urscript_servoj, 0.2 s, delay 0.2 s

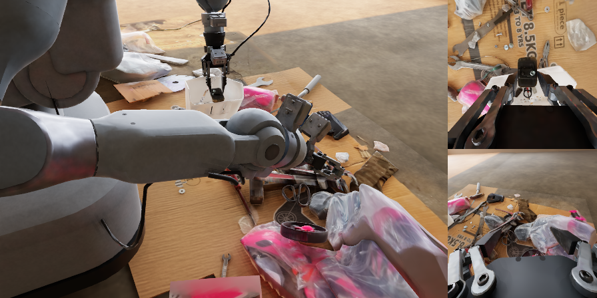R joints -95 54 39 107 28 -20 -14, 417 -326 220, 78 24 -59, 28 -96 -2, 101. L joints -16 -43 91 -89 -24 17 41, 399 191 152, -6 -22 -97, -98 21 1, 40. Camera -64 -801 718, 36 72 -59, 90 -44 1
servoj([-1.6585, 0.9461, 0.6767, 1.8622, 0.4901, -0.3426, -0.2514]) # right
rq_move(0) # right
servoj([-0.2716, -0.7456, 1.5909, -1.5521, -0.4263, 0.3013, 0.7195]) # left
rq_move(155) # left

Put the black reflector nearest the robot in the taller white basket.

servoj([-0.2685, -0.7109, 1.5971, -1.4631, -0.4033, 0.2269, 0.7433]) # left
rq_move(255) # left
